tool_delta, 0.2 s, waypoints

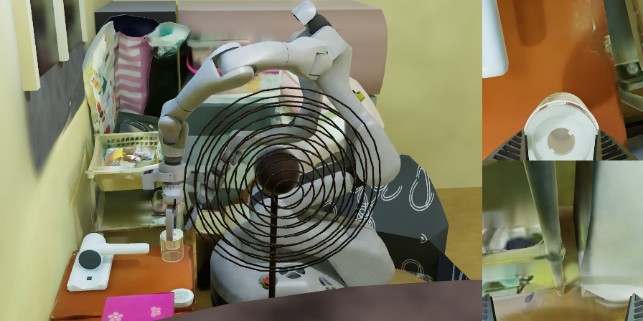R -219 1039 2121, -51 86 -4, -4 2 100, 119. L -223 847 1651, -5 100 0, 7 0 100, 61. Base. Camera 742, 0 34 94, 100 0 0

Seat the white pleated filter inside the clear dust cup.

R500500500 L501500500500500500495
